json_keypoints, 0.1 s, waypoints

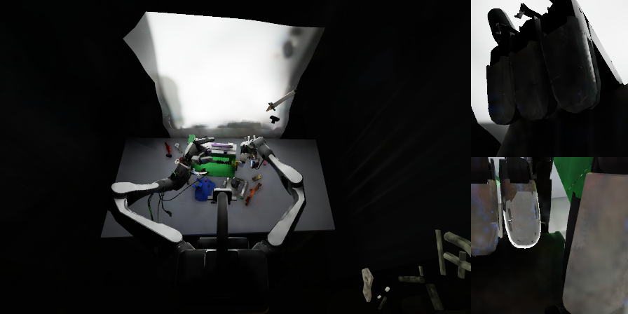R 509 -92 70, -39 69 -61, -79 9 60, 29, tips 39 102 69, 43 46 74, 26 76 4, 40 74 -8, 53 73 -26. L 454 62 308, 7 -63 78, 99 -4 -12, 89, tips 30 -132 73, 32 -18 78, 20 -73 12, 33 -72 -2, 47 -71 -16. Camera -172 -18 1301, 51 -3 -86, -1 -100 2
{"right": {"points": [555.2, -174.8, 143.2, 528.2, -94.5, 54.7, 488.9, -90.1, 84.5], "thumb": [39.2, 102.0, 69.0], "index": [42.7, 46.4, 74.2], "middle": [26.0, 75.7, 4.2], "ring": [39.7, 73.7, -8.3], "little": [53.0, 73.2, -26.0]}, "left": {"points": [445.7, 137.6, 214.5, 507.6, 60.2, 301.3, 399.6, 64.6, 314.0], "thumb": [30.4, -132.5, 73.1], "index": [31.6, -17.8, 77.7], "middle": [19.9, -72.7, 11.9], "ring": [33.3, -71.8, -2.0], "little": [47.3, -71.2, -15.5]}}

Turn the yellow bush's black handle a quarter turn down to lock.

{"right": {"points": [555.4, -167.7, 141.2, 531.0, -87.5, 51.0, 487.1, -82.6, 84.2], "thumb": [39.3, 100.8, 68.7], "index": [42.7, 47.6, 73.8]}, "left": {"points": [445.8, 138.1, 213.8, 510.6, 61.0, 300.4, 397.5, 65.3, 313.8], "thumb": [30.7, -131.5, 73.1], "index": [31.8, -18.7, 77.7]}}
